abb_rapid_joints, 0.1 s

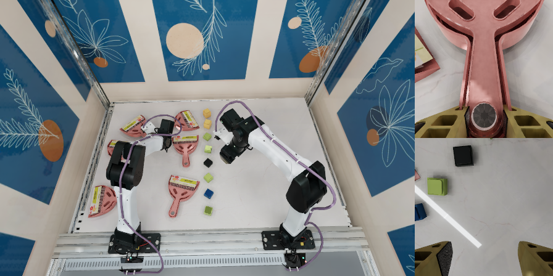R joints 34 102 95 -72 -2 -11, 306 -92 163, 14 15 -98, 71 -70 0, 54. L joints -15 121 75 -17 -41 -48, 472 291 22, 50 55 -67, 71 -71 -6, 23. Camera -140 6 974, 55 0 -84, -2 -100 -1
T_ROB_R: MoveAbsJ [34.1,101.5,95.1,-71.6,-2.4,-10.7], vmax, fine, tool0;
T_ROB_R: g_MoveTo 53.8;
T_ROB_L: MoveAbsJ [-15.2,121.2,75.4,-17.5,-41.1,-47.7], vmax, fine, tool0;
T_ROB_L: g_MoveTo 23.4;

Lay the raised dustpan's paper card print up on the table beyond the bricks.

T_ROB_R: g_MoveTo 53.9;
T_ROB_L: MoveAbsJ [-17.8,106.6,63.0,-7.6,-42.9,-38.6], vmax, fine, tool0;
T_ROB_L: g_MoveTo 0.0;
